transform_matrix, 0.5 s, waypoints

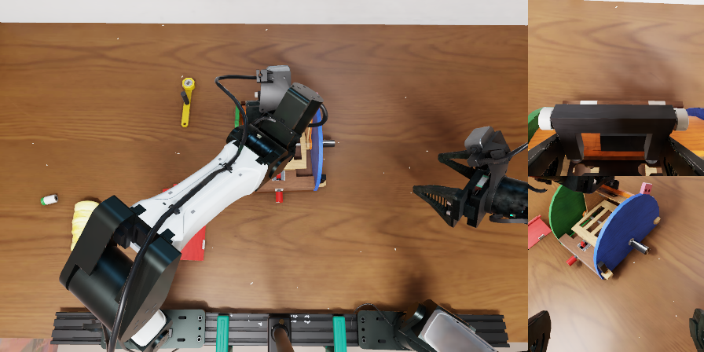R 254 -244 231, 49 69 -53, 71 -67 -21, 83. L 431 20 150, 78 3 -62, 5 -100 1, 56. Camera 63 34 786, 32 0 -95, 1 -100 0
right matrix: 0.500 0.713 0.492 0.254 0.275 -0.669 0.691 -0.244 0.821 -0.210 -0.530 0.231; gripper: 0.083
left matrix: 0.621 0.046 0.782 0.431 0.035 -0.999 0.030 0.020 0.783 0.008 -0.622 0.150; gripper: 0.056

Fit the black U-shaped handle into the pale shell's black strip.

right matrix: 0.498 0.713 0.493 0.254 0.273 -0.668 0.692 -0.244 0.823 -0.210 -0.528 0.232
left matrix: 0.626 0.046 0.778 0.429 0.033 -0.999 0.033 0.020 0.779 0.005 -0.627 0.146; gripper: 0.045
